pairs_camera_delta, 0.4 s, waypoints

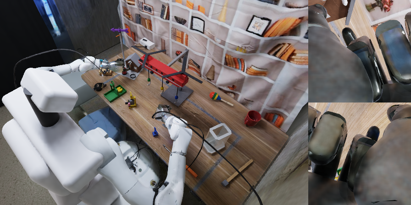R 72 75 1202, 45 -6 89, 73 60 -33, 22, tips -41 -145 241, -40 -175 241, -18 -139 143, 9 -133 147, 29 -139 138. L -224 -295 1558, 41 -39 83, 91 23 -34, 30, tips -14 154 232, -14 192 231, 1 151 133, 23 148 131, 42 154 122. Camera 1185, 0 -60 -80

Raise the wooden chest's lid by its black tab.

R: position x=+0 y=+0 z=+0 rotation rx=+0.0 ry=+0.0 rz=-0.1 grip=+2 thumb thumb_x=+0 thumb_y=-1 thumb_z=+0 index index_x=+0 index_y=+1 index_z=+0 ring ring_x=+0 ring_y=+0 ring_z=+0 | L: position x=-49 y=+10 z=+3 rotation rx=-10.6 ry=+2.3 rz=-13.2 grip=+10 thumb thumb_x=-1 thumb_y=-3 thumb_z=+1 index index_x=-1 index_y=+3 index_z=+1
